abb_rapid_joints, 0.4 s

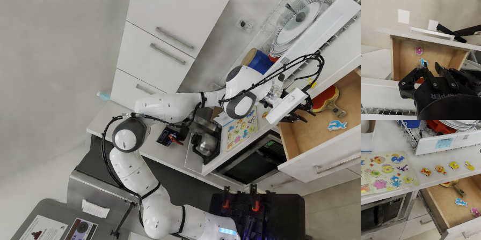R joints -30 33 -10 -116 13 150 -75, 456 -379 36, 2 2 -100, -41 91 1, 32. Camera -26 -774 567, 49 86 -16, 31 -34 -89
MoveAbsJ [-30.4,33.1,-9.6,-116.3,13.0,149.6,-75.2], vmax, fine, tool0;
g_MoveTo 31.6;

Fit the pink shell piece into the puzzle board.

MoveAbsJ [-34.8,45.4,-7.5,-106.1,13.5,151.6,-82.1], vmax, fine, tool0;
g_MoveTo 31.9;
